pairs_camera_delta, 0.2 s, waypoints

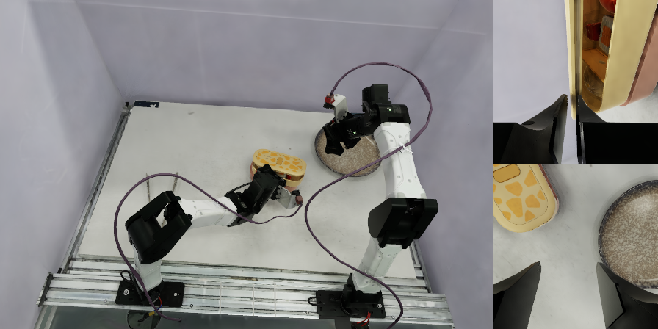R 276 -67 905, -46 7 88, 69 -59 41, 61. L 72 16 958, 47 -46 76, -14 81 57, 11. Camera 950, 3 -54 -84

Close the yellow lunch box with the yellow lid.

R: position x=+0 y=+1 z=+0 rotation rx=-0.1 ry=+0.0 rz=-0.1 grip=+1 | L: position x=-5 y=+10 z=+15 rotation rx=-3.5 ry=-1.5 rz=+0.4 grip=-1
